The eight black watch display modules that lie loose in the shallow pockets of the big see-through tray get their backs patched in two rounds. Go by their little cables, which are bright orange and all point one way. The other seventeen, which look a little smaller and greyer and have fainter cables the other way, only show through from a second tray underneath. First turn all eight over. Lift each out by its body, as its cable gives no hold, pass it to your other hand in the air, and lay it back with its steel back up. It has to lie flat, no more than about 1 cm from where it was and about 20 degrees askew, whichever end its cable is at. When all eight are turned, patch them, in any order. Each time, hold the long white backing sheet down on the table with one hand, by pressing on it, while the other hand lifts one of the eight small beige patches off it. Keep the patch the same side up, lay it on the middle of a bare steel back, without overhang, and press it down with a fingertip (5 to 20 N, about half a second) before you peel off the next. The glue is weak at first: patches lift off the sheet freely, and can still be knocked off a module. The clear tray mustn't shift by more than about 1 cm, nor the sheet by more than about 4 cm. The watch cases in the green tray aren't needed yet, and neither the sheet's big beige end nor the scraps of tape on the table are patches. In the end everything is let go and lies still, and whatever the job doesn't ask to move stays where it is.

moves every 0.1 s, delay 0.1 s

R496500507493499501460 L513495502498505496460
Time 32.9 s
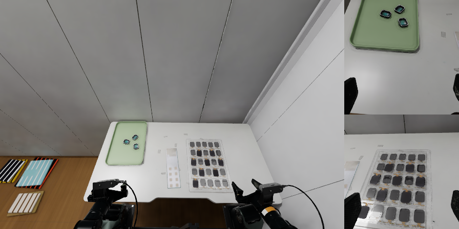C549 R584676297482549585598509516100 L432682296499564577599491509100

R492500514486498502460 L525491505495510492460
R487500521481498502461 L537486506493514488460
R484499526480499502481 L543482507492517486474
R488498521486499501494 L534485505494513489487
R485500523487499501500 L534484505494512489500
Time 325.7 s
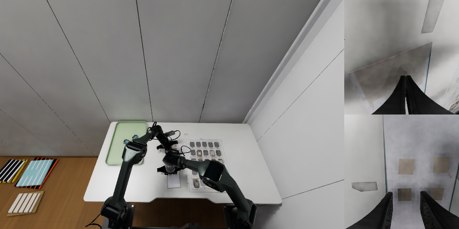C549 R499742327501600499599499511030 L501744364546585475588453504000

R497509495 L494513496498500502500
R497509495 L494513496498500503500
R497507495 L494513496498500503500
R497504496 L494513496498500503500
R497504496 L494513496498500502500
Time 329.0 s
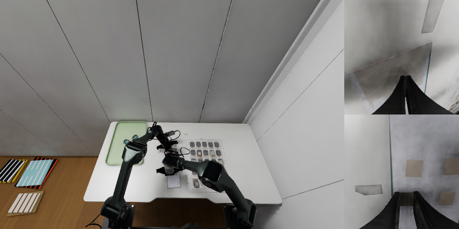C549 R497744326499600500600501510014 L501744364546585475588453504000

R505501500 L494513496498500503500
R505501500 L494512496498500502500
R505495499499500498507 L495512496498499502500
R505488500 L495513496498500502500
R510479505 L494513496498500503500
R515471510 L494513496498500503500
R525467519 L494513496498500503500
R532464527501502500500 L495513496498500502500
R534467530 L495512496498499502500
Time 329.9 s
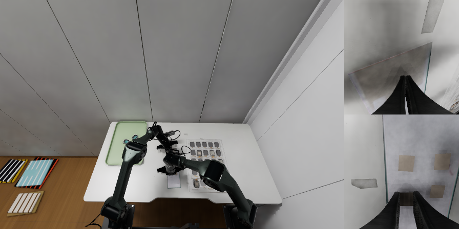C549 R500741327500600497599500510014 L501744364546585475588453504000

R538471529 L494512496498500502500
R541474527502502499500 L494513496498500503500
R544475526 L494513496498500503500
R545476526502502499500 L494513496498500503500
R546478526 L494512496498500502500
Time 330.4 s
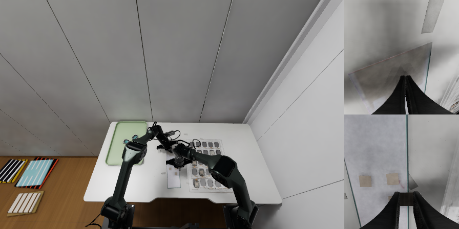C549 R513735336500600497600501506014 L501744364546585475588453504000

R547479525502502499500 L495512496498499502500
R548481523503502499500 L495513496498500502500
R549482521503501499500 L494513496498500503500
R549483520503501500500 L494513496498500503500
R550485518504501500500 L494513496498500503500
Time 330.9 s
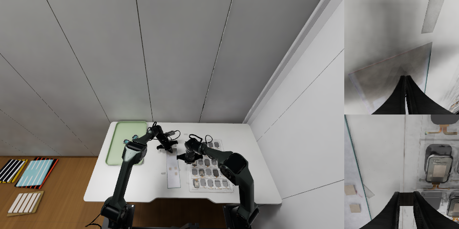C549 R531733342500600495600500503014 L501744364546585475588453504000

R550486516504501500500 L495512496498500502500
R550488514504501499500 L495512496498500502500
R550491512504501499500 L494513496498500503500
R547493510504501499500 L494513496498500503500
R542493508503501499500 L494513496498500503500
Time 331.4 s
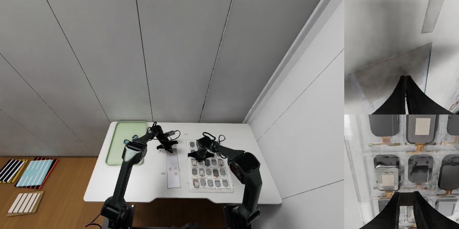C549 R547733345500600495600500500014 L501744364546585475588453504000

R536492507503500499500 L495512496498499502500
R528495507504500499500 L495512496498499502500
R521498506504500499500 L495513496498500503500
R517499506504500499500 L494513496498500503500
R515498506503499499500 L494513496498500503500
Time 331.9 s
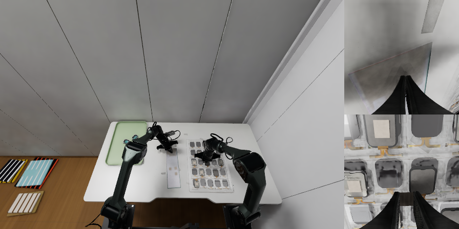C549 R558736345499600496600501498014 L501744364546585475588453504000

R515497506 L495512496498500502500
R514498505 L495512496498499502500
R514499504 L495513496498500502500
R514499504 L494513496498500503500
R513497505 L494513496498500503500
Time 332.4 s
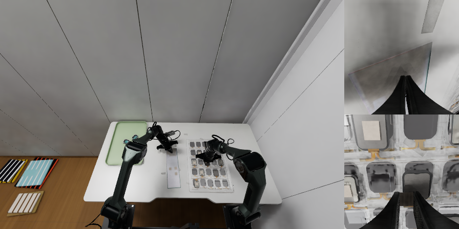C549 R560738345499600496600501498014 L501744364546585475588453504000

R511495505 L494513496498500503500
R510493505 L495513496498500502500
R509493505 L495513496498500502500
R509492505 L494512496498500503500
R509492504 L494513496498500503500
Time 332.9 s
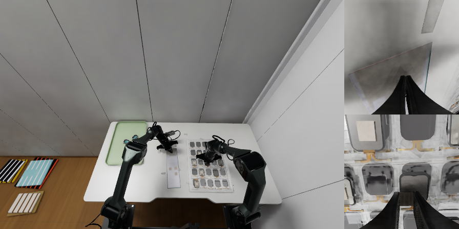C549 R561739345499600497600501498014 L501744364546585475588453504000

R507493504 L494513496498500503500
R504493503 L495512496498499502500
R502495502 L495512496498499502500
R501497501 L494513496498500503500
L494513496498500503500
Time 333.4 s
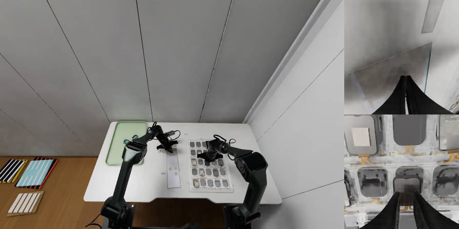C549 R563738346500600499600500499015 L501744364546585475588453504000

L494513496498500503500
L495512496498500502500
L495512496498500502500
L495513496498500502500
L494513496498500503500
R500502500 L494513496498500503500
R501505500 L494513496498500503500
R501507500 L495512496498500502500
R501510500 L495512496498500502500
R501513499 L494513496498500503500
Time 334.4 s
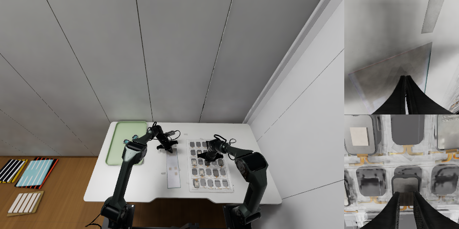C549 R563738346500600498600500499015 L501744364546585475588453504000

R501512498 L494513496498500503500
R500509498 L494513496498500503500
R500507498 L495512496498500502500
R500507498 L495512496498499502500
R500506498 L495512496498500502500
R500506498 L494513496498500503500
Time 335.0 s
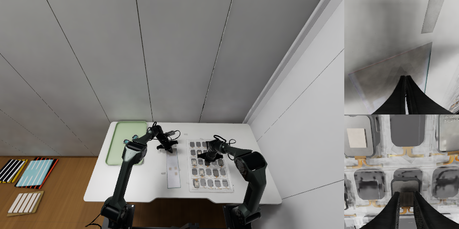C549 R563740346500600498600500499015 L501744364546585475588453504000

R500505498 L494513496498500503500
R500503498 L494513496498500503500
R500502499 L494513496498500502500
L495512496498500502500
L494513496498500503500
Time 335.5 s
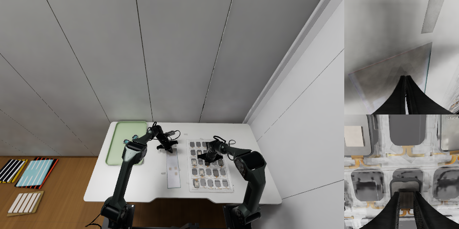C549 R563741346500600498600500499015 L501744364546585475588453504000

L494513496498500503500
L494513496498500503500
R500500500500500500516 L495512496498499502500
R500500500500500500516 L495512496498499502500
R500500500500500500508 L494513496498500503500
L494513496498500503500
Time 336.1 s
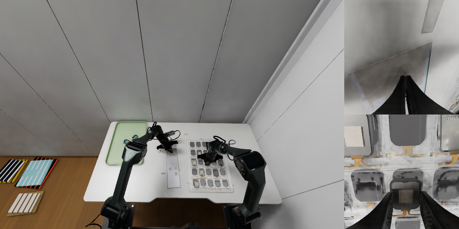C549 R563741346500600498600500499030 L501744364546585475588453504000

L494513496498500503500
L495513496498500502500
R501496500 L495512496498499502500
R502492500 L495512496498500503500
R510493498500500496500 L494513496498500503500
R518495498500500492500 L494513496498500503500
R516499497500501493500 L495512496498500502500
R510502497499502496500 L495512496498500502500
R505506496 L494513496498500502500
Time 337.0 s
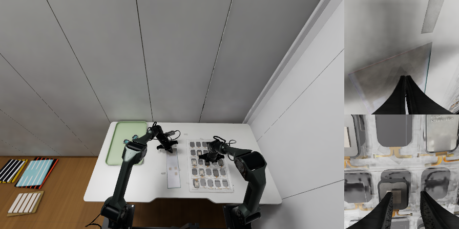C549 R567741346506600499600494501030 L501744364546585475588453504000

R503510495498501499500 L494513496498500503500
R503512494497501499500 L494513496498500503500
R503512494497501499500 L494513496498500503500
R503512494497501499500 L494513496498500502500
R503511495497501499500 L495512496498499502500
R503511495497501499500 L495512496498500502500
R503511495497501499500 L494513496498500503500
R503511495497501499500 L494513496498500503500
R503511495497501499500 L494513496498500503500
R502504498499501499500 L494513496498500503500
R501497500500501500500 L495512496498499502500
R501489500 L495512496498499502500
R501481500 L494513496498500503500
R488473502 L494513496498500503500
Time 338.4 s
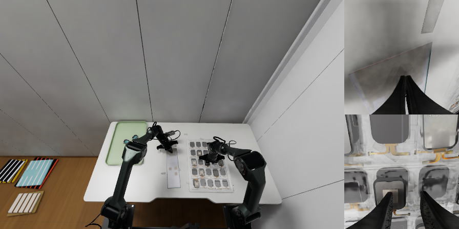C549 R568742345507600498600493500030 L501744364546585475588453504000

R475467504 L494513496498500503500
R463473502501501502500 L495513496498499502500
R456479499 L495512496498500502500
R454485496501501503500 L494513496498500503500
R454489494 L494513496498500503500
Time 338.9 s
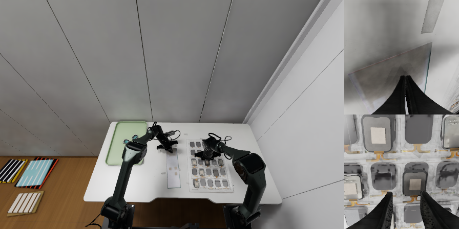C549 R557733346506600500600494502030 L501744364546585475588453504000

R455494491499501502500 L494513496498500503500
R455497489498502502500 L495513496498499502500
R469497492498502502500 L495512496498499502500
R469498490 L494513496498500503500
R465500487499502502500 L494513496498500503500
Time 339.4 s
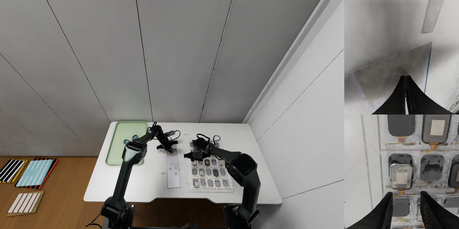C549 R540731344504600501600496502030 L501744364546585475588453504000

R460501485 L494513496498500503500
R470500488 L495513496498500502500
R470501486498501502500 L495512496498500502500
R467502483 L494513496498500503500
R462504481 L494513496498500503500
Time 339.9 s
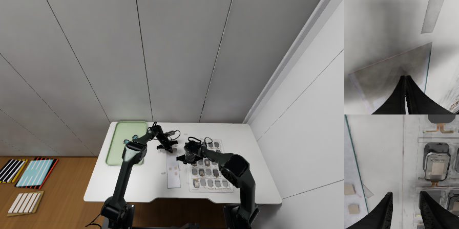C549 R528733340503600501600497503030 L501744364546585475588453504000

R471502484498501501500 L494513496498500503500
R472504482 L494512496498499502500
R471507480498501502500 L495512496498499502500
R470508479 L495513496498500503500
R475506483 L494513496498500503500
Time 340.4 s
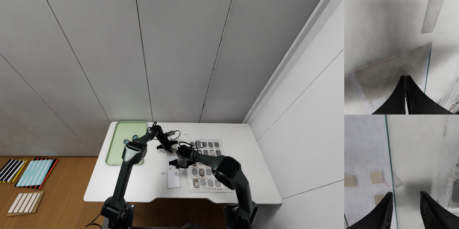C549 R516736333502600500600498504030 L501744364546585475588453504000

R480507487 L494513496498500503500
R483509490 L494513496498500502500
R484510492 L495512496498500502500
R485509492 L495513496498500503500
R486505494 L494513496498500503500
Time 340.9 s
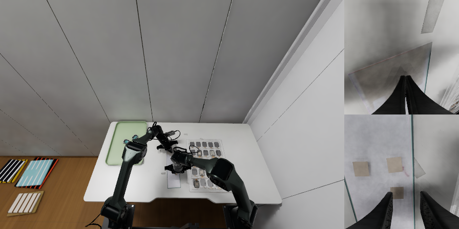C549 R510741328503600498600497504030 L501744364546585475588453504000

R490504497 L494513496498500503500
R492505498 L495512496498500502500
R494506499 L495512496498499502500
R495507499 L494513496498500503500
R495507498 L494513496498500503500
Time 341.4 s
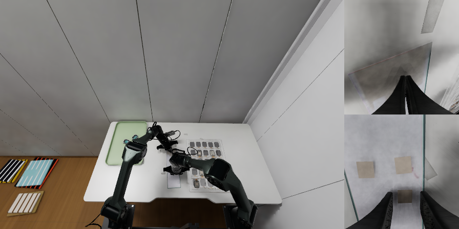C549 R508744327502600499600498503030 L501744364546585475588453504000

R496504498 L494513496498500503500
R496503498 L495512496498500502500
R496503498 L495512496498500502500
R496503498 L495513496498500503500
R496503498 L494513496498500503500
R497503498 L494513496498500503500
R497503498 L495512496498500502500
R497503499 L495512496498500502500
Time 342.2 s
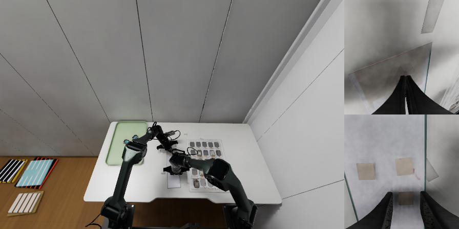C549 R508744327502600499600498503030 L501744364546585475588453504000

R497503499 L494513496498500503500
R498502499 L494513496498500503500
R498502499 L494513496498500503500
R497502499 L495512496498500502500
R497502499 L495512496498500502500
R498502499 L495513496498500503500
R498502499 L494513496498500503500
R498502499 L494513496498500503500
R498502499500499501481 L495512496498500502500
R498502499500499501481 L495512496498499502500
R501502499499499500491 L495513496498500503500
